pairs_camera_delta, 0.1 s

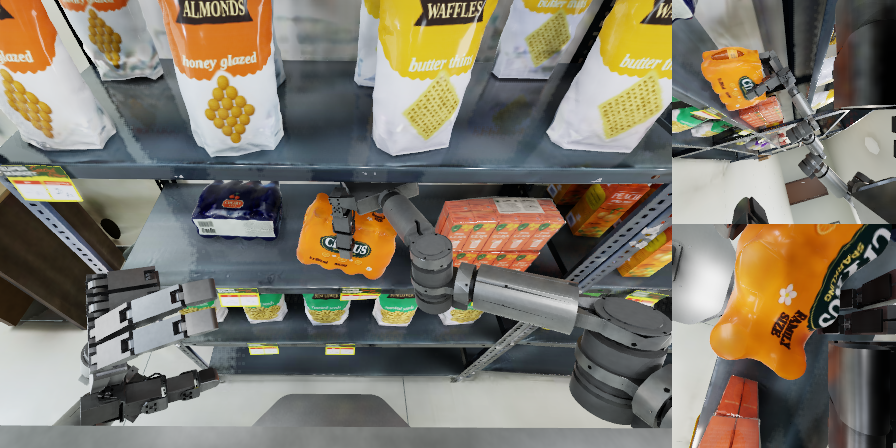R 53 -3 741, 8 74 66, -47 61 -63, 68, tips -99 20 162, -139 -107 146, -107 -118 151, -51 -79 41, -35 -101 41. L -190 169 462, 85 4 53, 22 -94 -28, 161, tips -105 7 160, -200 183 119, -177 207 119, -46 83 41, -29 104 41. Base. Head 0 50. Camera 706, 1 -65 -76

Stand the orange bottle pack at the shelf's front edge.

R: position x=-4 y=+3 z=+6 rotation rx=+0.1 ry=+0.1 rz=+0.1 grip=-30 thumb thumb_x=+1 thumb_y=-1 thumb_z=+0 index index_x=+0 index_y=+0 index_z=+0 middle middle_x=-1 middle_y=-1 middle_z=+0 ring ring_x=+0 ring_y=+0 ring_z=+1 little little_x=+0 little_y=+0 little_z=+0 | L: position x=+0 y=+0 z=+0 rotation rx=-0.1 ry=+0.1 rz=-0.1 grip=-1 thumb thumb_x=+0 thumb_y=+0 thumb_z=+0 index index_x=+0 index_y=+0 index_z=+0 middle middle_x=+0 middle_y=+0 middle_z=+0 ring ring_x=+0 ring_y=+0 ring_z=-1 little little_x=+0 little_y=+0 little_z=-1 | base forward=+0 left=+0 turn_left=+0.0 | head pan=-0.1 tilt=+0.0
